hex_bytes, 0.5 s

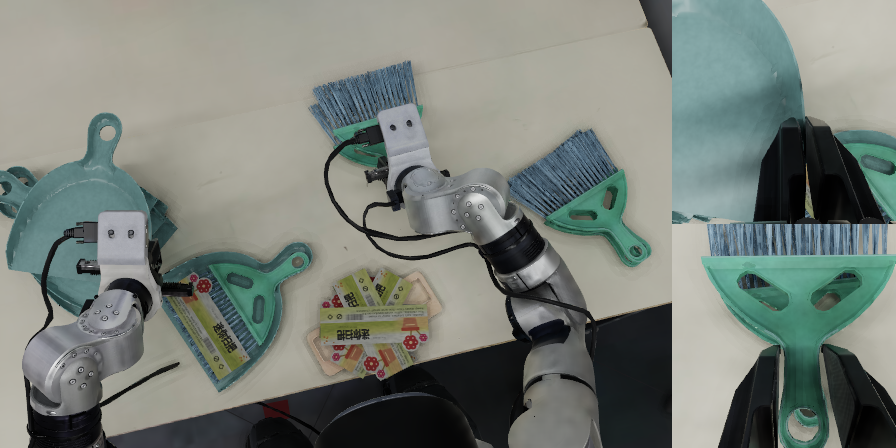R 76 875 334, -18 78 60, 96 -1 29, 25. L -217 808 201, 1 70 71, 100 0 -2, 3. Camera 937, 0 96 27, 100 0 0

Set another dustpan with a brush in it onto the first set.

7D17597CC97E82765FE935FBA366B64EA7C4AFBFFF
